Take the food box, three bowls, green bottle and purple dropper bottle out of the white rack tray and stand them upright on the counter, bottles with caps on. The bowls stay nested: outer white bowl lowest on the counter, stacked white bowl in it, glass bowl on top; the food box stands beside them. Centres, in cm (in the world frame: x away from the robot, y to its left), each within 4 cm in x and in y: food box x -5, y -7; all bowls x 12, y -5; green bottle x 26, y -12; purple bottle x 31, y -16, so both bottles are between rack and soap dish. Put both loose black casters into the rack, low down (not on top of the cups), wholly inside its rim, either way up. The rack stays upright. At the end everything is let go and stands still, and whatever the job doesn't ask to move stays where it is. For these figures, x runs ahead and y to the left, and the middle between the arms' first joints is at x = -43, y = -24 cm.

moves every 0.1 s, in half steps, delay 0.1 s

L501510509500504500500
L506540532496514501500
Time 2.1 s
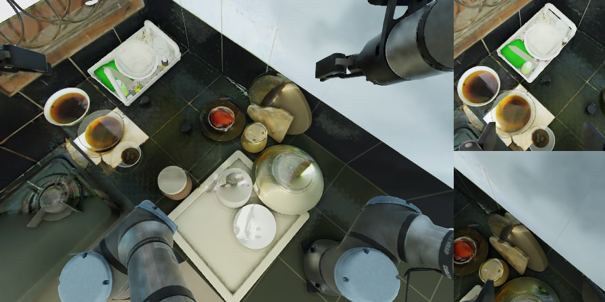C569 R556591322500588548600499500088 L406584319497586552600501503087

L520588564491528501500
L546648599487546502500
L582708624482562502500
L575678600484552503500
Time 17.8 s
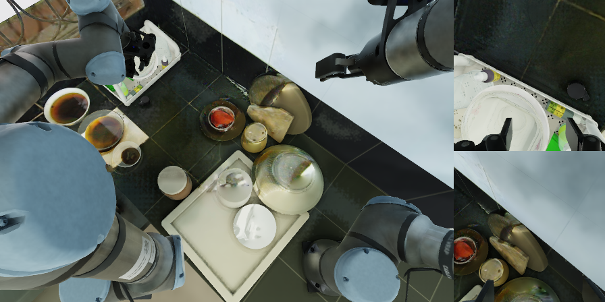C569 R556591322500588548600499500088 L424652380492595531468527409058

L497582425496582554500
L496572427495576551500
L497562429494568547500
L497550435494558540500
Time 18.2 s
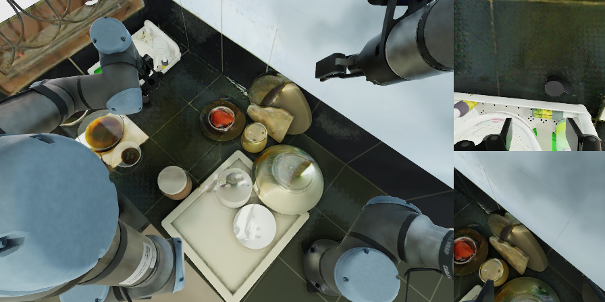C569 R556591322500588548600499500088 L424662372482592535434515426058

L498540446494548534500
L499528460496534524500
L498518474497522516500
L499510485499512510500
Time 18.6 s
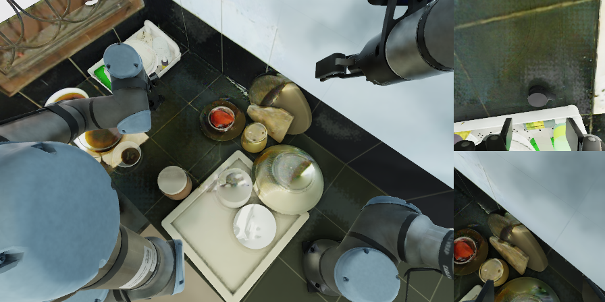C569 R556591322500588548600499500088 L424667365476590537419503442058

L500504494500506506500
hold
hold
hold
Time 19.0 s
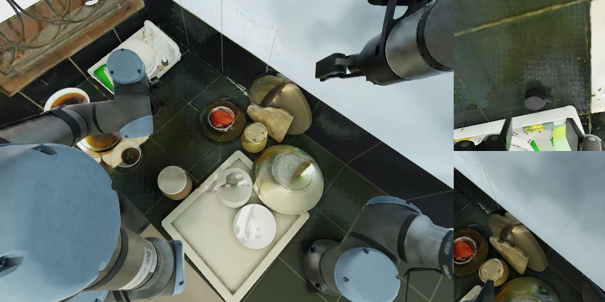C569 R556591322500588548600499500088 L423668363475589538417500445058

hold
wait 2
L496512505498498499500
L492522510499494497500
L488530515499492497500
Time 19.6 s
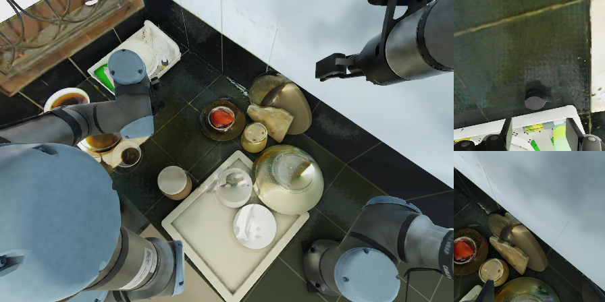C569 R556591322500588548600499500088 L424668364475589538416499445058

L485534520501490498500
L482538521500488500500
L482540521500488500500
L481540523500486500500
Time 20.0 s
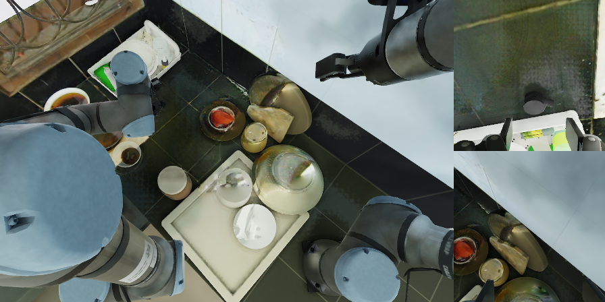C569 R556591322500588548600499500088 L422672365474589537418500442058

L484540522500486500500
L484540522500490500500
L485540520502492501500
L485540520
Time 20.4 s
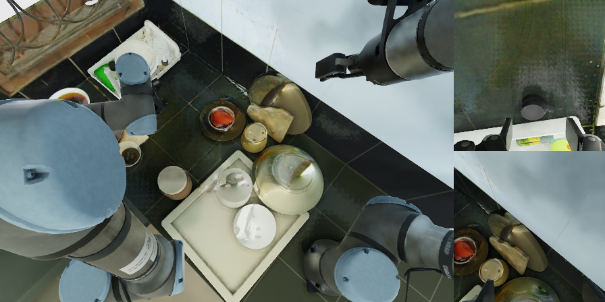C569 R556591322500588548600499500088 L420677368472589535422500438058

L483542519
L483542519
L483542519
L485542520
